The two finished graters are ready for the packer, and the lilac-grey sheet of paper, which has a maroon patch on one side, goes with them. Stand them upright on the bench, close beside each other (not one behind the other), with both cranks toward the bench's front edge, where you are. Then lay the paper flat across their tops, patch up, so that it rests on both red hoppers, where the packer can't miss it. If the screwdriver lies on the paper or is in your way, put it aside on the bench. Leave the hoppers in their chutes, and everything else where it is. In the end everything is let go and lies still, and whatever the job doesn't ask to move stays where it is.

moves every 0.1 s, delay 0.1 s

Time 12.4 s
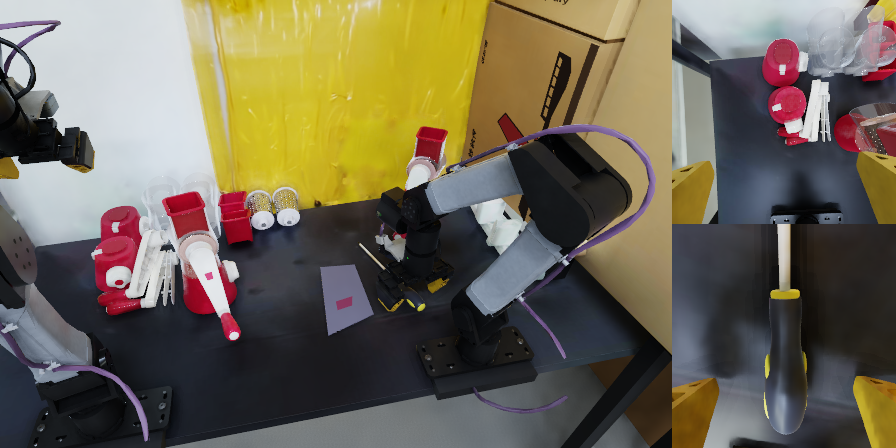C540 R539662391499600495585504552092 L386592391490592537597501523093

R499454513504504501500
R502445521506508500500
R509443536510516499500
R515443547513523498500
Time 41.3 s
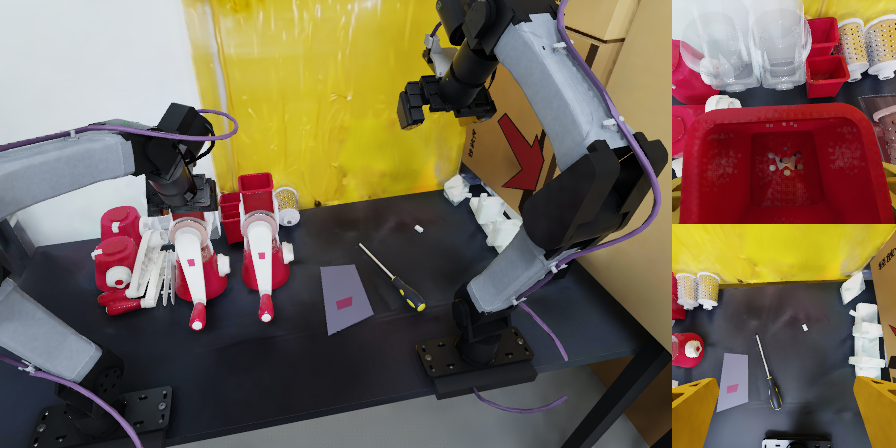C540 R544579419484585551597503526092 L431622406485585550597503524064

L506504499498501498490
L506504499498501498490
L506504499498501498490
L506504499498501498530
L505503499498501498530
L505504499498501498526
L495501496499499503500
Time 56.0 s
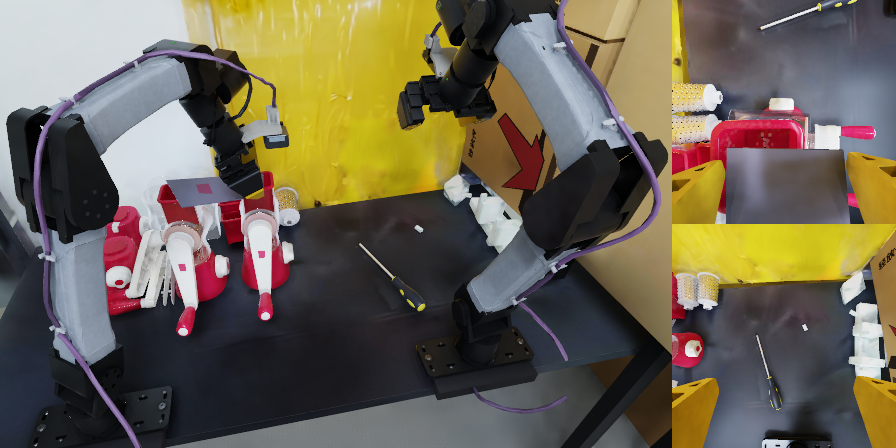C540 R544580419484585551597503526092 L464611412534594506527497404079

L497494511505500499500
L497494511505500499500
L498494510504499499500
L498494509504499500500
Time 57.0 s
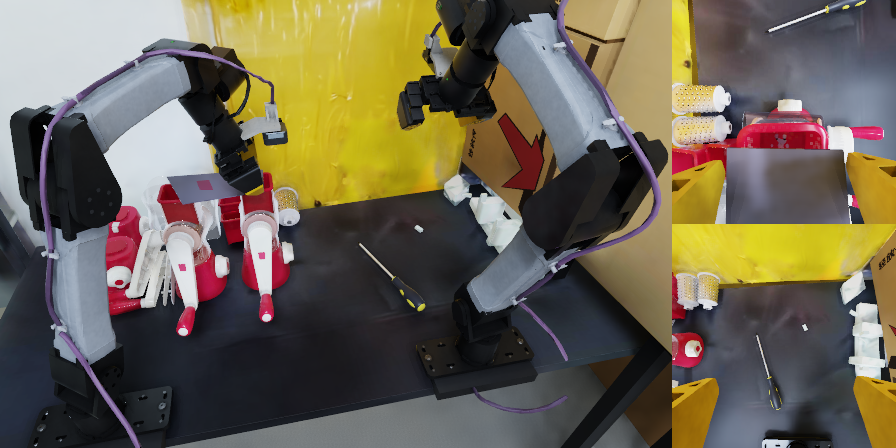C540 R544580419484585551597503526092 L463611415534594509527499404079

L501494498
L501495497
L501495497
L501495497
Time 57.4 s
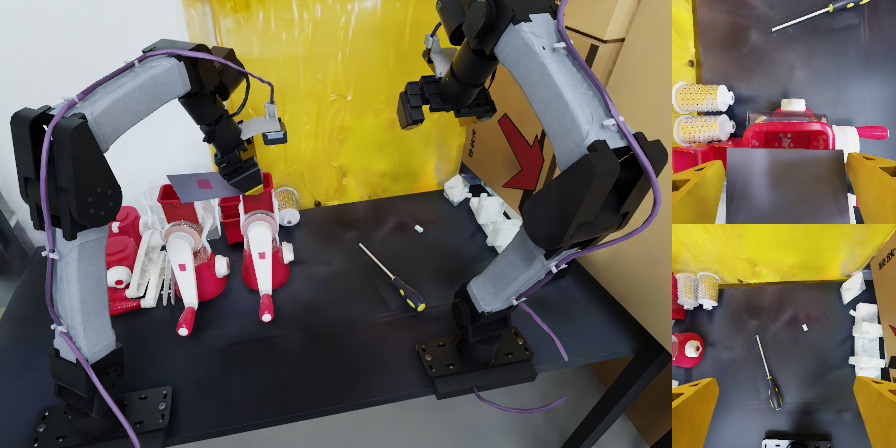C540 R544580419484585551597503526092 L463610416534594510527500404079

L501495498
L500495498
L500495498
L500496498
L500496498
L499496498
L499497498
L500497498
L500497498
L500499498
hold
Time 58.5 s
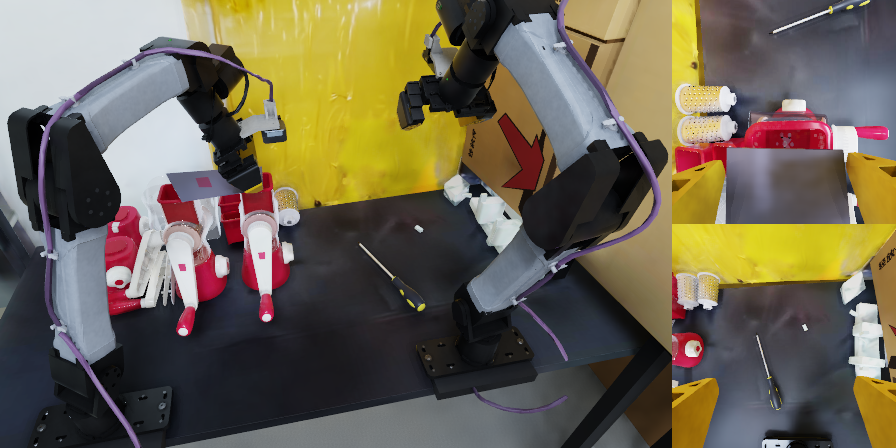C540 R544580419484585551597503526092 L463610416534593511527501404079

hold
hold
hold
hold
L500501499499500500515
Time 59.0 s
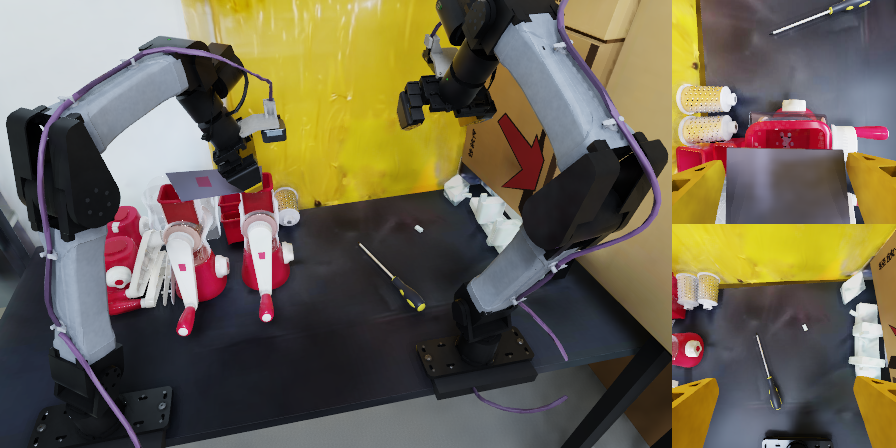C540 R544580419484585551597503526092 L462609415534593511527502404079

L500501499499500500515
L500501499499500500509
hold
hold
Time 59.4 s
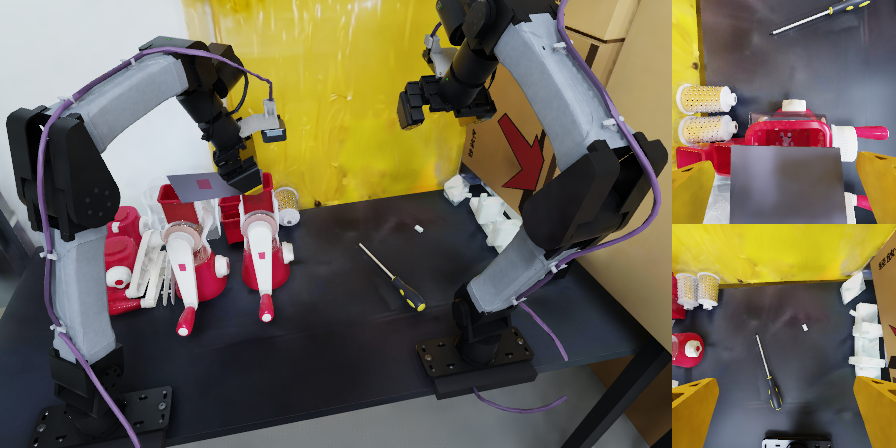C540 R544580419484585551597503526092 L462609415534593511527502404092

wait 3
L499495500501500499500
L499490500
L497474499505500498500
L495459498508500497500
L493456497508500497500
L491457495508500497500
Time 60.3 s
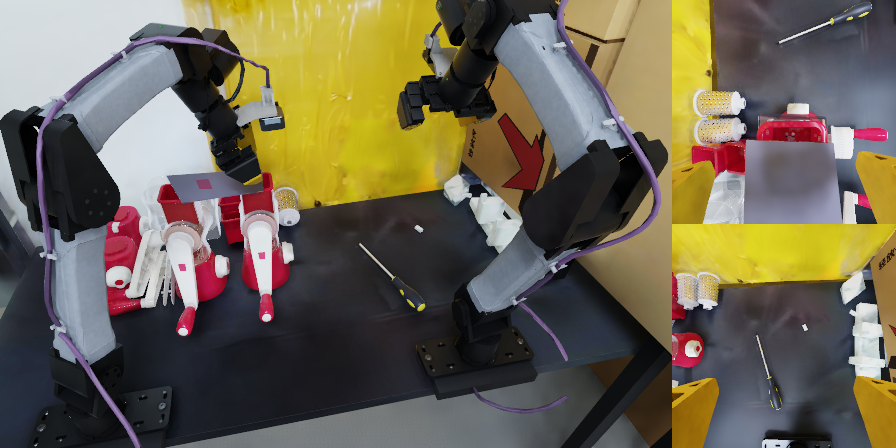C540 R544580419484585551597503526092 L463601416537592517527507404092

L491470494505500498500
L493482494
L496492495
L498497498
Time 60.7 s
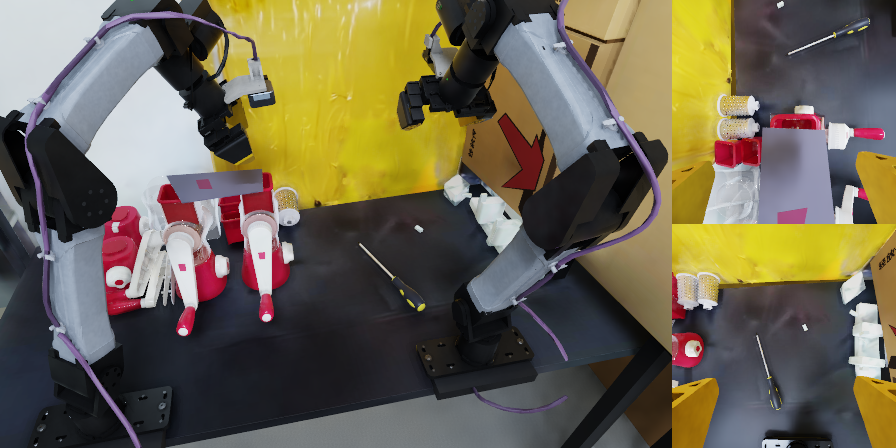C540 R544580419484585551597503526092 L461591415539589523528513405092

L499503499
L499505501
L500505502
L500504502
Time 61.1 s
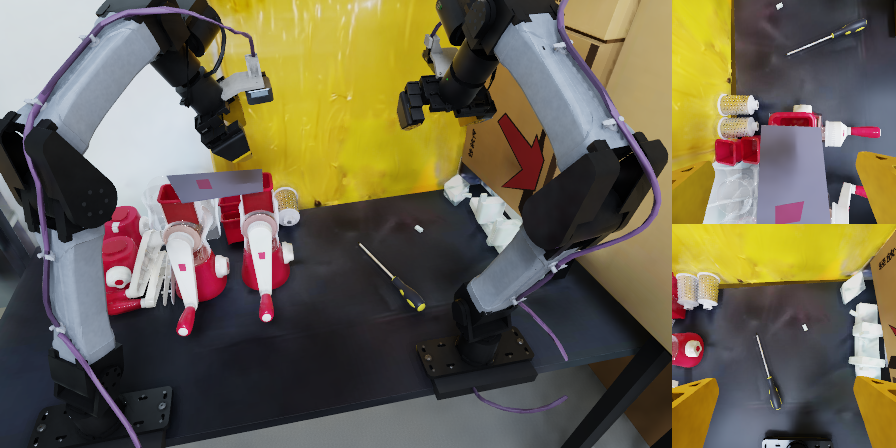C540 R544580419484585551597503526092 L460590414539589523528513405092

L500504502
L500504502
L501504502
L501504502
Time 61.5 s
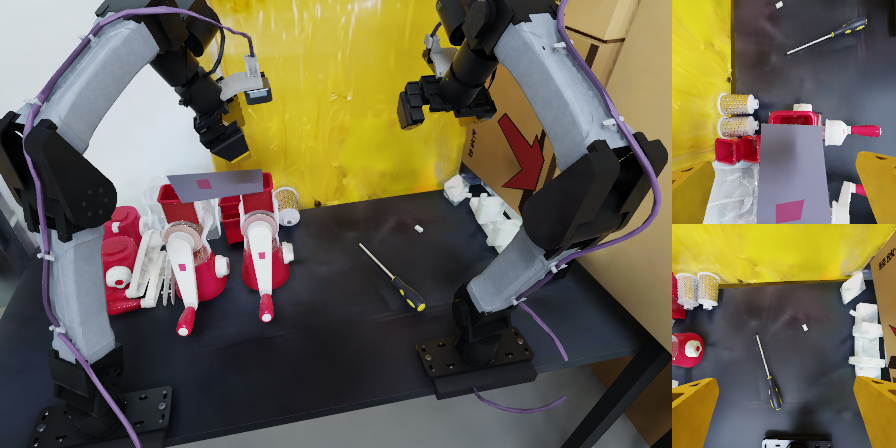C540 R544580419484585551597503526092 L460590414539589523528513405092

L502504502
L501504502
L501503502
L501502501
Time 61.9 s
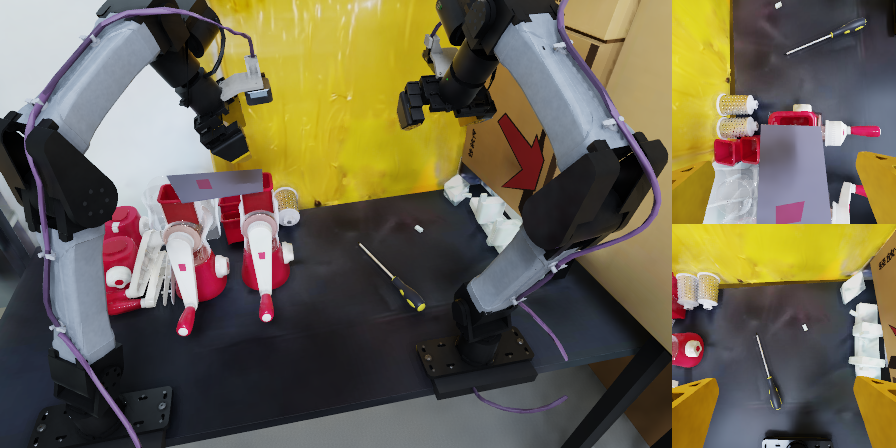C540 R544580419484585551597503526092 L460590414539589522527512405092

hold
hold
hold
hold
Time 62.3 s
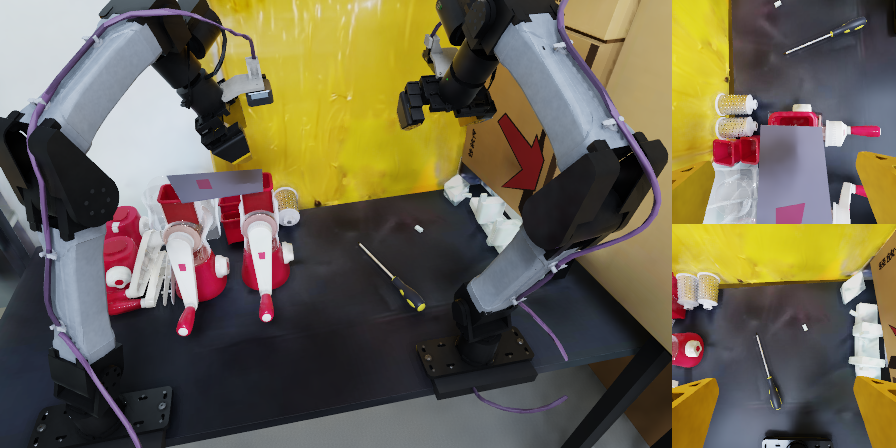C540 R544580419484585551597503526092 L460591415539590522527511404092

hold
hold
hold
hold
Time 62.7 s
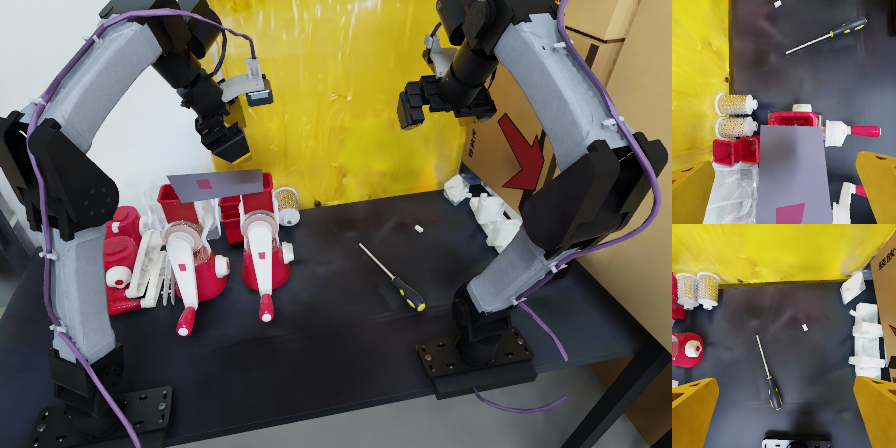C540 R544580419484585551597503526092 L460591415539590522527511404092

hold
hold
hold
hold
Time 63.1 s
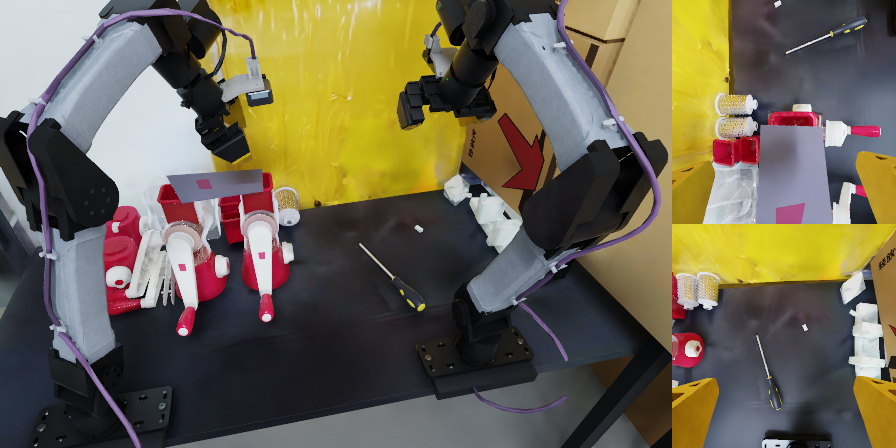C540 R544580419484585551597503526092 L460591415539590522527511404092

hold
hold
hold
hold
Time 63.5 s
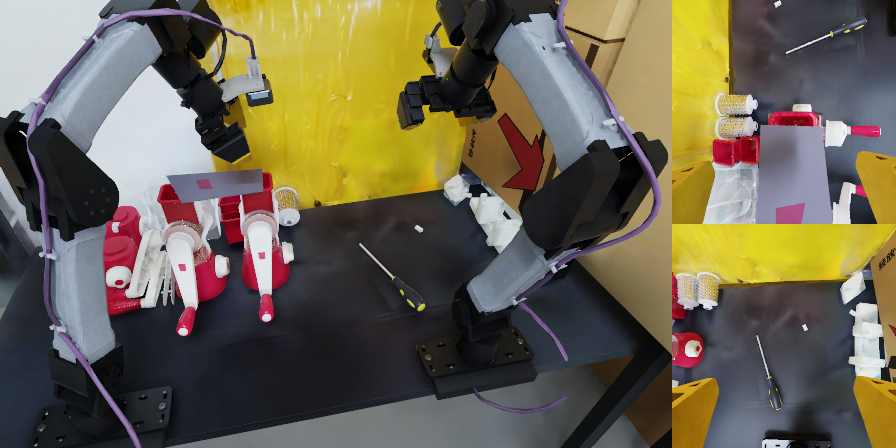C540 R544580419484585551597503526092 L460591415539590522527511404092

done
